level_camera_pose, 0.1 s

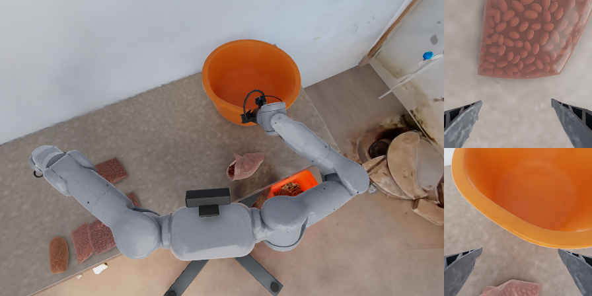R 124 912 491, -13 85 51, 97 2 22, 82. L -707 1140 272, -8 99 -6, 61 0 -79, 79. Camera 1209, -1 94 35, 100 1 0
R531728373487585551597502522082 L323785318492599494561500421079

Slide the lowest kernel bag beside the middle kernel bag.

hold
